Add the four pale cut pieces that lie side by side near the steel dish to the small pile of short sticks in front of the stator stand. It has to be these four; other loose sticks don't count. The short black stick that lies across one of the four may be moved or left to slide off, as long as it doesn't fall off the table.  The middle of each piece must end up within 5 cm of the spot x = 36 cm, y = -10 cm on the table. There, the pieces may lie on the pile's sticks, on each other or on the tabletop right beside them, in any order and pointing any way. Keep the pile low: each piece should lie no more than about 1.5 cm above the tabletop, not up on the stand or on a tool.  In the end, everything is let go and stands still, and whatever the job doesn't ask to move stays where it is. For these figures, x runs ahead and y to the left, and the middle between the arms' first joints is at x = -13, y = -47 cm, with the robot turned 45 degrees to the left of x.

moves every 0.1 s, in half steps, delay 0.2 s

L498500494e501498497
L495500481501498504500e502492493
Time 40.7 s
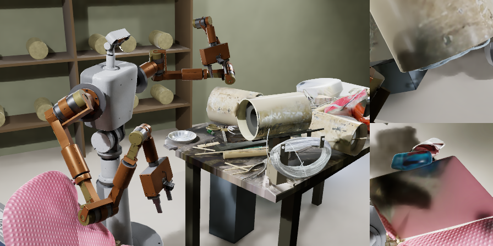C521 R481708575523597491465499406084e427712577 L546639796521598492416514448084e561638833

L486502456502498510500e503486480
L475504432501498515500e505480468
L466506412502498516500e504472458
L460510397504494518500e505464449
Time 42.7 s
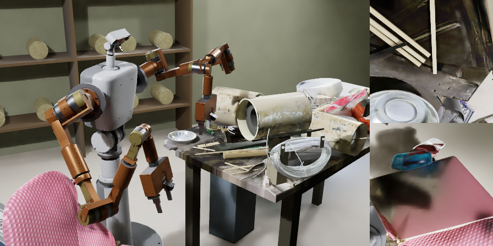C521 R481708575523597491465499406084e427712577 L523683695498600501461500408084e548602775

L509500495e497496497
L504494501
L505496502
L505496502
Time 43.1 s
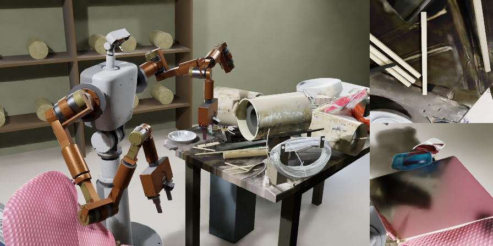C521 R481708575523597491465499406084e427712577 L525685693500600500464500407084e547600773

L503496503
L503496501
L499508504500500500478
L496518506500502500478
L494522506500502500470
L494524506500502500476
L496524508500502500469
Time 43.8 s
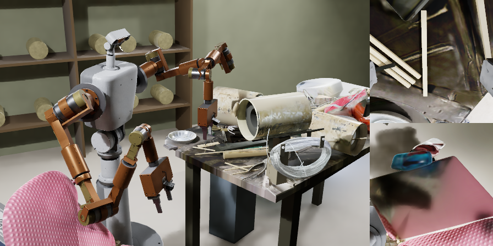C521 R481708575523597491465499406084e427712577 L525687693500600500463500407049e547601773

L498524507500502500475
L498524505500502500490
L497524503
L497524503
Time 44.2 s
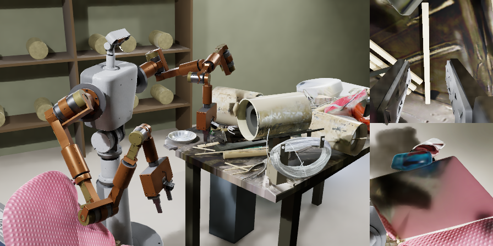C521 R481708575523597491465499406084e427712577 L524692694500600500462500408019e548604773

L499526503
L501526502
L500524500
L500524500
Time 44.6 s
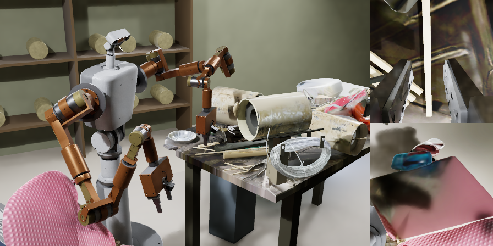C521 R481708575523597491465499406084e427712577 L524697695500600500462500407018e549607773

L500524500
L501520502
L501518502
L500512500
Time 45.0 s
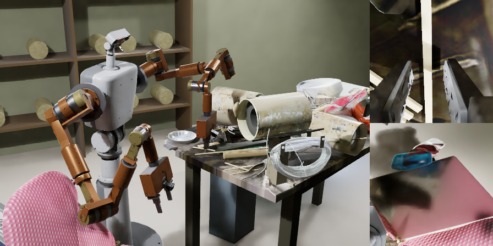C521 R481708575523597491465499406084e427712577 L524702695500600500462500407018e549609773

L500508500
L500502500500500500488
L500500500500500500488
hold
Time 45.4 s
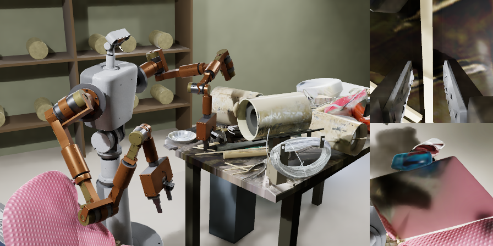C521 R481708575523597491465499406084e427712577 L524704695500600499462500407008e549610772

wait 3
L501492502500500500506
L501482502
L495478498
L491478493
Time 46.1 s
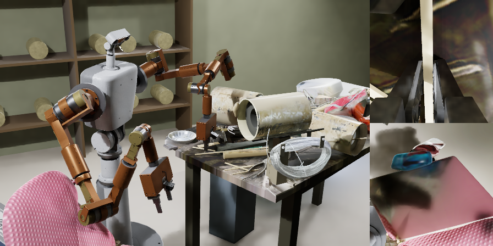C521 R481708575523597491465499406084e427712577 L524703695500600500462500407005e549610772

L491480493
L491480493
L494478496
L497476497
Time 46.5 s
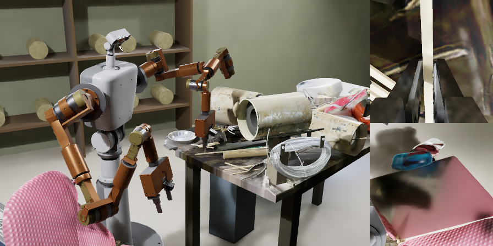C521 R481708575523597491465499406084e427712577 L522699694500600500462500408005e548607772

L499474498
L500474500
L501474502
L500476500
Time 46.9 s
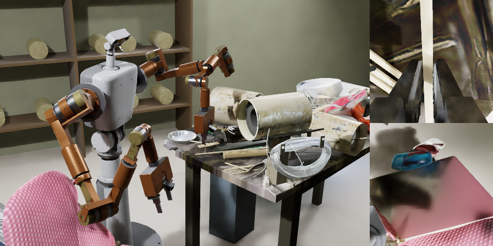C521 R481708575523597491465499406084e427712577 L521694693500600500462500407005e547604771

L500486500
L502496499
L502498499
hold
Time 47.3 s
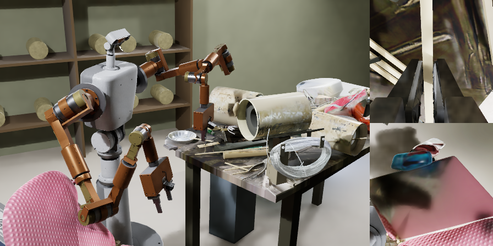C521 R481708575523597491465499406084e427712577 L521691693500600500462500408005e547603771

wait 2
L504500492500498500500e499502496
L517500470497490499500e495508487
L536500442493480498500e491516476
L552500419489472500500e485522465
L566500406487464498500e480528458
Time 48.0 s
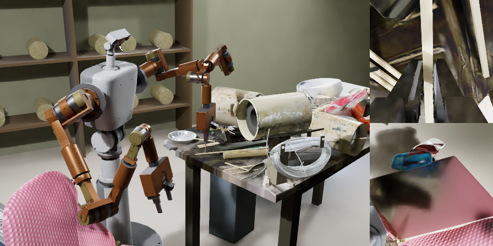C521 R481708575523597491465499406084e427712577 L526690687501600498469498405005e546605768

L576500400484460497500e476532451
L582500404484458497500e473536450
L584500416487456498500e471536449
L582502428487458498500e470536451
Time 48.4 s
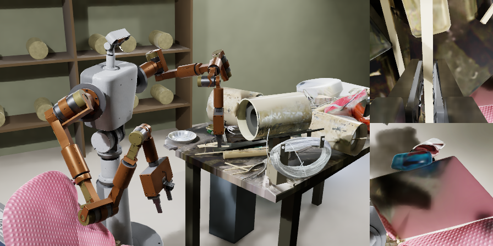C521 R481708575523597491465499406084e427712577 L544689665506599487502486401005e540611758

L577504442489462498500e472534457
L565504457491468499500e474528465
L547504472493476498500e480522475
L527502486496486499500e491512488
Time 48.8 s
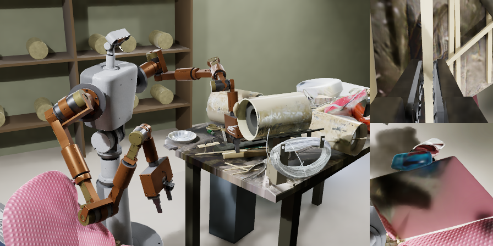C521 R481708575523597491465499406084e427712577 L558689654511598481525479405005e536617751

L509502495e497504497
hold
hold
hold
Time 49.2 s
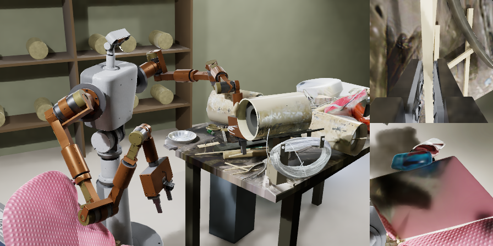C521 R481708575523597491465499406084e427712577 L561690652512597480531477408005e534620748

hold
L502524499e505514502
L502568499e508542504
L499580503e508550504
L497544503e506528504
L498512501
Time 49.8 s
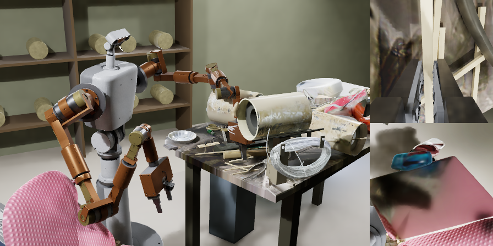C521 R481708575523597491465499406084e427712577 L562700652513597480531477408005e534624748

L499500498
hold
hold
hold
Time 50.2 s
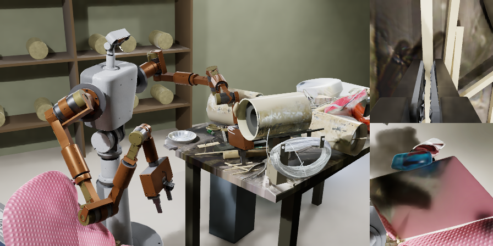C521 R481708575523597491465499406084e427712577 L562702652512597480531477408003e534626749

hold
L500500500500500500514
L500500500500500500510
hold
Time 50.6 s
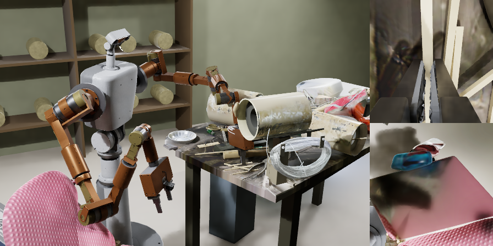C521 R481708575523597491465499406084e427712577 L562702652512597480531477408013e534626748

hold
hold
hold
hold
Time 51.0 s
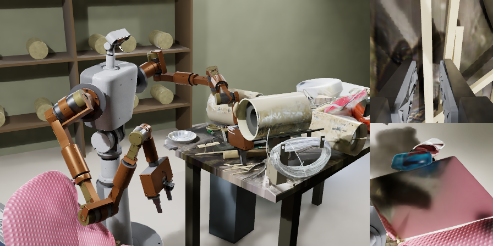C521 R481708575523597491465499406084e427712577 L562702652512597480531477408013e534626748

L500488500
L501478502
L500474500
L500474500
L500472500
L500472500
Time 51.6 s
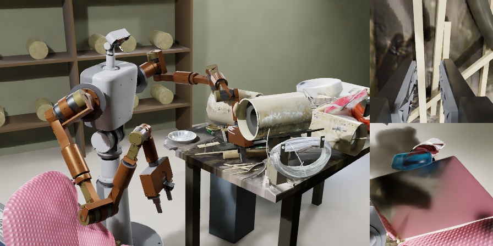C521 R481708575523597491465499406084e427712577 L561696651512597479531477408013e534623748

L502472499499500498540
L502474499499500498540
L500474500500500500540
L500474500500500500531
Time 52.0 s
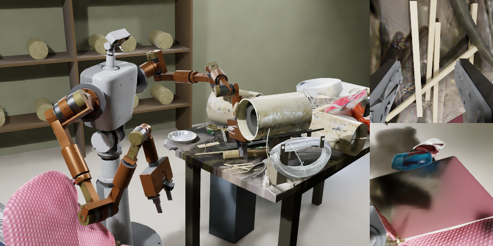C521 R481708575523597491465499406084e427712577 L561691651513597479530476408053e534621748

L500484500500500500517
L500494500
hold
hold
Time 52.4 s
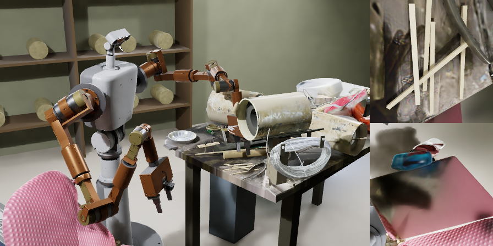C521 R481708575523597491465499406084e427712577 L561688651513597479531476408084e534619749

hold
L497500503e503498503
L492496514501500502500e512492515
L482494528502498506500e522484526
L473492544505498507500e530476540
L467492561506498506500e536470553
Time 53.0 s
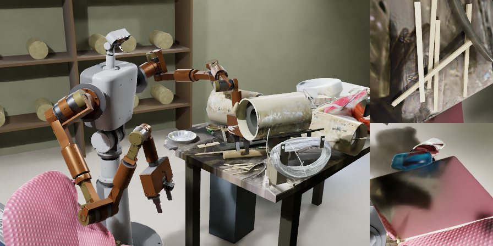C521 R481708575523597491465499406084e427712577 L559688654511597480531477408084e537617752

L462490578506496506500e540466564
L456490590509496507500e541464572
L450492603512496509500e538464576
L449492612511494507500e536464581
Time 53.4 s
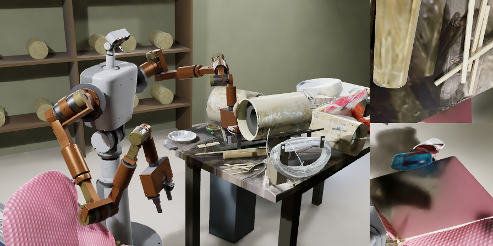C521 R481708575523597491465499406084e427712577 L550686669506599486535484407084e544611764

L451494618510494505500e532466582
L453496615510496505500e526470578
L456498608510496505500e521474569
L464498594510496503500e514480557
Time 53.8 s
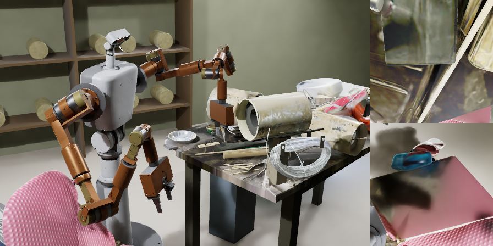C521 R481708575523597491465499406084e427712577 L539685693502600494539494408084e551604779

L473498572507498502500e509486543
L483500542e505492526
L494500517e501496508
hold
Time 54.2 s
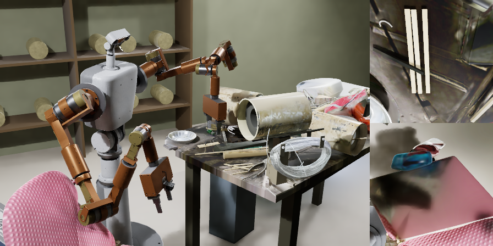C521 R481708575523597491465499406084e427712577 L532685709500600499540500408084e554601789

hold
hold
hold
L500510500502498499485
L500520500502498499485
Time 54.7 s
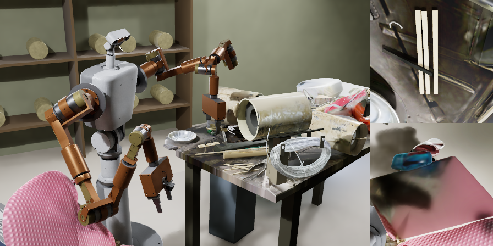C521 R481708575523597491465499406084e427712577 L532685710500600500540500408084e554600790

L501524502500500500479
L499524503500500500483
L499524503500500500478
L500524500500500500482
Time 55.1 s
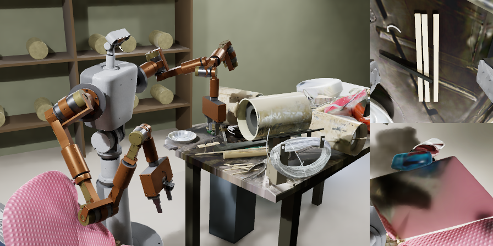C521 R481708575523597491465499406084e427712577 L533690710501600500541500409050e554602790

L500524500500500500493
L498524501
L498524501
L499524503
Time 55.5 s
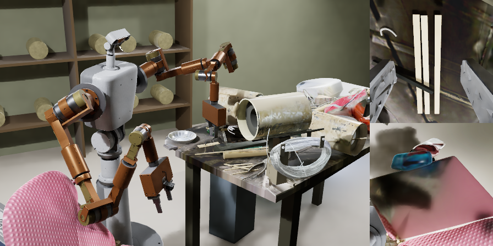C521 R481708575523597491465499406084e427712577 L533694710501600500542500409039e555604790

L500524500
L500524500
L500524500
L500524500
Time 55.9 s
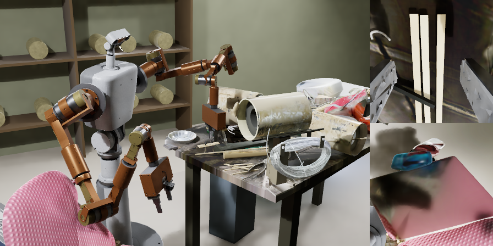C521 R481708575523597491465499406084e427712577 L533699710501600500541500409039e555607789

L498520501
L498518501
L500512500
L500508500
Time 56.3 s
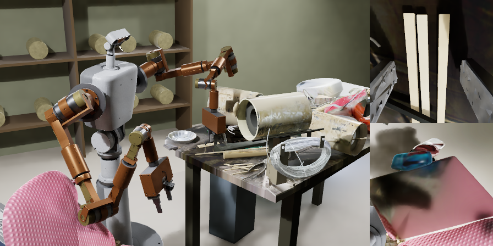C521 R481708575523597491465499406084e427712577 L533703710501600500541500409039e556609789

L500502500501500502475
L500502500500500500475
L500498500500500500491
L502496499
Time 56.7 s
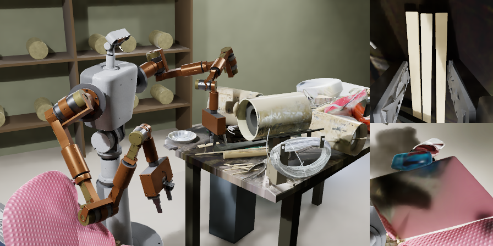C521 R481708575523597491465499406084e427712577 L533704710500600500541500409018e556610788

L502498499
hold
L499490498500500500506
L499480498
L500480494
L502484487
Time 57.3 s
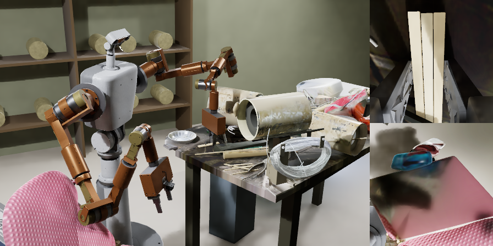C521 R481708575523597491465499406084e427712577 L533702710500600500542500409017e555609788

L501488480
L501490478
L500494487
L500490489
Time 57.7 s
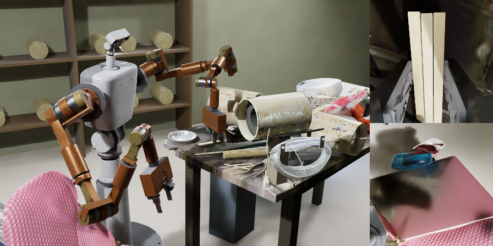C521 R481708575523597491465499406084e427712577 L533699706500600500542500409017e554607786

L502486487
L500480489
L500478494
L501476497
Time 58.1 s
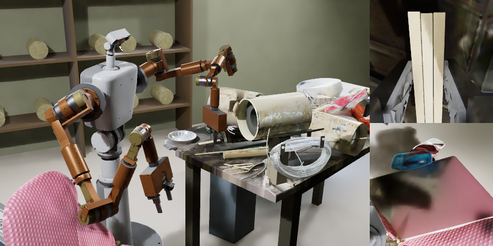C521 R481708575523597491465499406084e427712577 L533696704500600500542500409017e553606784

L499476498
L499476498
L500476500
L500486500
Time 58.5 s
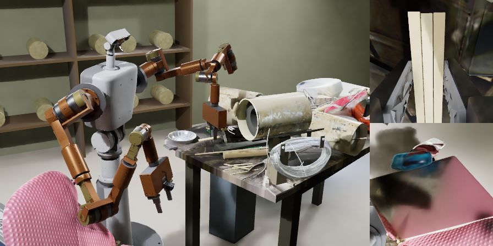C521 R481708575523597491465499406084e427712577 L533691704500600500542500409017e553604784

L500496500
hold
hold
L504500492e499502496
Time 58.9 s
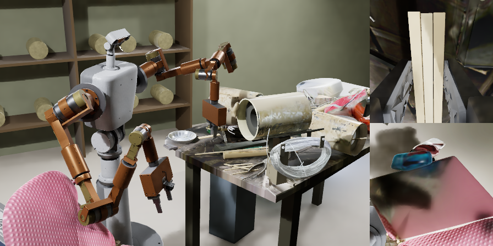C521 R481708575523597491465499406084e427712577 L533690704500600500541500409017e552603783

L512500474497502499500e496506484
L525500452496502499500e492510471
L534500430493504498500e486516456
L544500416492504496500e482520445
L549500408492504496500e477524436
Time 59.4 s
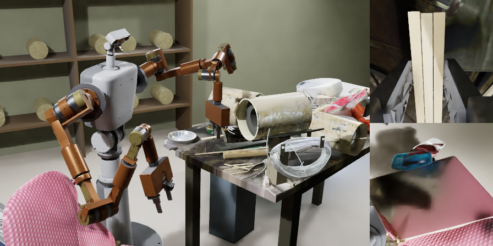C521 R481708575523597491465499406084e427712577 L540689693502600497539496408017e550605777

L552502404492504496500e472528434
L553502406492504495500e468530431
L551504411492504495500e465532434
L546504422492504495500e465532438
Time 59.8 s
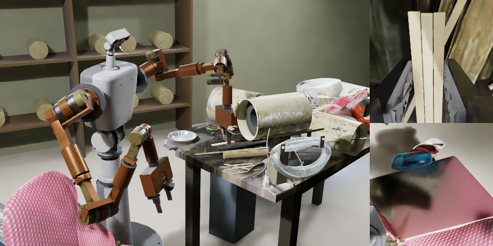C521 R481708575523597491465499406084e427712577 L550689675505600491536490407017e545610766

L541506432494504494500e465530445
L538506446495504493500e465528451
L529504457496502495500e470522460
L521504471497502497500e477518472
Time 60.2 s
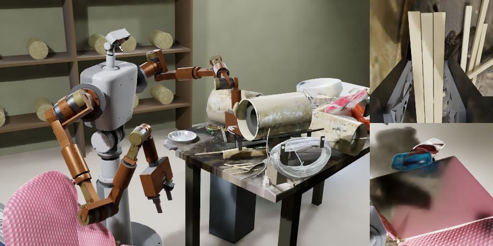C521 R481708575523597491465499406084e427712577 L560690661509599486533484407017e538616754

L511504483e488510483
L502502493e495504493
hold
hold
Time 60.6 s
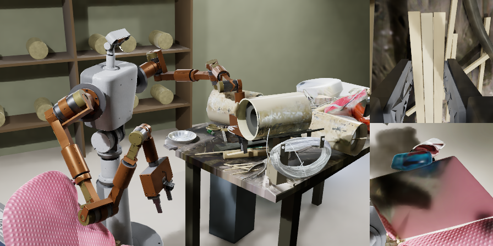C521 R481708575523597491465499406084e427712577 L562690656510598484531482407017e535619750

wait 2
L502522499e503514501
L502564499e505540502
L499574503e506544504
L497542503e505524502
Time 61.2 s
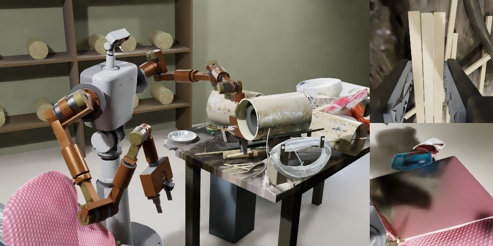C521 R481708575523597491465499406084e427712577 L563695656510598484531481407017e535621749

L498510501
hold
hold
hold
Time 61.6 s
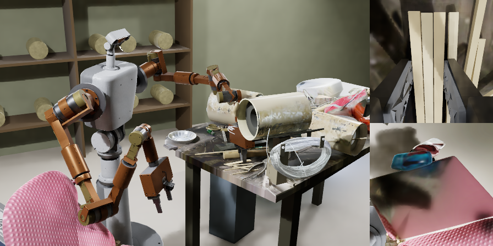C521 R481708575523597491465499406084e427712577 L562701657510598485531482407017e535625750

L500500500500500500514
L500500500500500500508
hold
hold
hold
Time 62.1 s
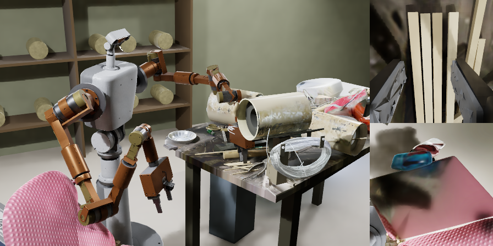C521 R481708575523597491465499406084e427712577 L562701657510598485531482407026e535625750

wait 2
L500488500
L500478500
L500472500
L502472499
